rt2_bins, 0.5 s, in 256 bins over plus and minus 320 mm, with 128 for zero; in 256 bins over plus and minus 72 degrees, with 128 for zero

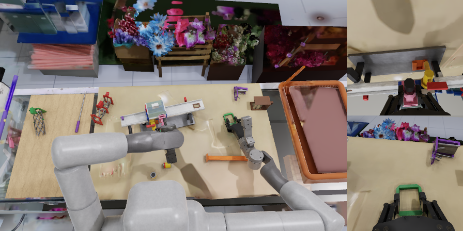R 485 -346 33, 91 19 -38, 21 -98 2, 36. L 416 -5 132, 46 10 -88, -19 98 1, 22. Camera 41 -40 1125, 40 -1 -92, -3 -100 -1

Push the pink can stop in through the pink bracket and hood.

0 128 128 128 128 128 128 128 126 127 128 128 128 128 255
